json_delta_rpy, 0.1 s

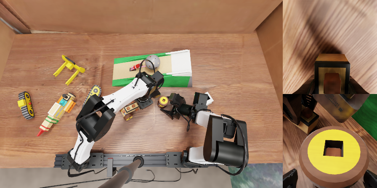R 274 -162 37, 41 77 -49, 88 -47 -1, 70. L 281 -31 35, -7 10 -99, -85 -52 1, 31. Camera 53 -33 850, 33 0 -95, -1 -100 0

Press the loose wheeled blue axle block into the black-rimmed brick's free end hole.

{"right": {"position": {"x": -0.2, "y": 0.1, "z": -0.5}, "rotation": {"roll": -0.2, "pitch": 0.1, "yaw": 0.1}, "grip": 0.81}, "left": {"grip": 0.00}}
